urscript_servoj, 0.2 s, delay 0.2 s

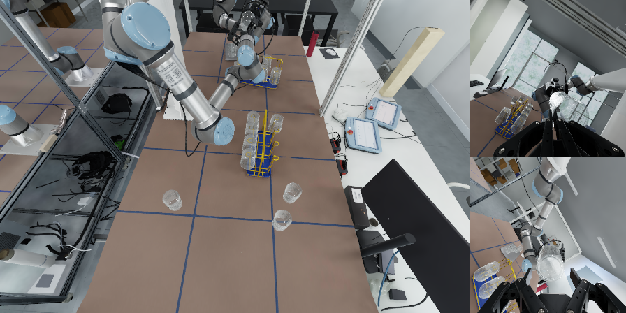R joints 41 -44 94 3 118 -30, 424 69 518, 1 100 -1, 49 0 87, 88. L joints -59 -122 -88 -219 -127 -82, 455 169 500, -7 -100 3, -86 7 50, 6. Camera 403 -1122 1004, -2 57 -82, 100 5 1
servoj([0.7212, -0.7677, 1.6333, 0.0473, 2.0512, -0.5181]) # right
rq_move(0) # right
servoj([-1.0274, -2.1219, -1.5280, -3.8194, -2.2099, -1.4312]) # left
rq_move(238) # left

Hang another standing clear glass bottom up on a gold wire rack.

servoj([0.7038, -0.7349, 1.6086, 0.0332, 2.0417, -0.5324]) # right
rq_move(1) # right
servoj([-1.0027, -2.1471, -1.5237, -3.7817, -2.1992, -1.4024]) # left
rq_move(255) # left
